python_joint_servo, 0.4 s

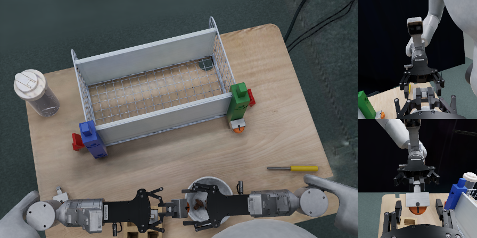R joints -10 53 -45 -116 18 -24 23, 218 25 256, 21 98 -2, 96 -20 19, 60. L joints -44 65 90 -98 -54 -48 -55, 222 71 277, -21 -98 2, -96 20 -19, 12. Camera 110 77 1217, 30 -8 -95, -25 -97 0
right.servo_j([-0.175, 0.927, -0.777, -2.026, 0.307, -0.426, 0.399])
right.gripper.move(0.060)
left.servo_j([-0.769, 1.128, 1.578, -1.706, -0.940, -0.830, -0.959])
left.gripper.move(0.012)

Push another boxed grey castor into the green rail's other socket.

right.servo_j([-0.163, 0.897, -0.787, -2.026, 0.292, -0.403, 0.396])
left.gripper.move(0.000)
